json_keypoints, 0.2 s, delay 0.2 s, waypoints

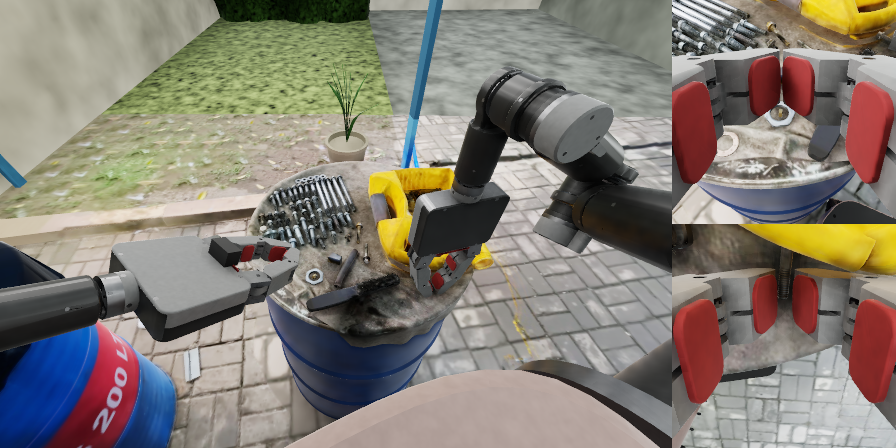R 299 -356 8, -4 0 -100, -19 -98 1, 20. L 410 -88 140, 34 -76 -56, -91 -40 -1, 9. Base. Head -24 47. Camera 72 -33 572, 63 -27 -72, -41 -91 -1
{"right": {"points": [304.1, -356.6, 127.4, 303.0, -336.9, 7.4, 295.3, -375.7, 7.6]}, "left": {"points": [369.4, 2.5, 207.4, 397.3, -94.0, 140.2, 423.5, -82.4, 140.6]}, "base": [0.0, 0.0, 0.000], "head": [-0.419, 0.819]}

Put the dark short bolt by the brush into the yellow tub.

{"right": {"points": [303.8, -356.7, 127.0, 302.7, -339.2, 7.0, 295.7, -373.6, 7.2]}, "left": {"points": [368.2, 1.8, 207.8, 397.1, -94.4, 140.6, 422.9, -82.9, 141.2]}, "base": [0.0, 0.0, 0.001], "head": [-0.417, 0.819]}
